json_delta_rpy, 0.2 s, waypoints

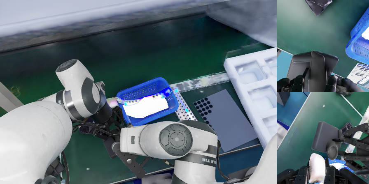R 262 87 231, 32 19 -93, 81 45 37, 29. L 330 141 161, -39 -25 -89, 54 -84 0, 39. Camera 37 141 1045, 44 -13 -89, -29 -96 0

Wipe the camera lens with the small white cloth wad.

{"right": {"position": {"x": 8.6, "y": 10.1, "z": 2.7}, "rotation": {"roll": -0.5, "pitch": -0.5, "yaw": 3.0}, "grip": 0.00}, "left": {"position": {"x": 0.0, "y": -0.2, "z": -0.2}, "grip": 0.00}}
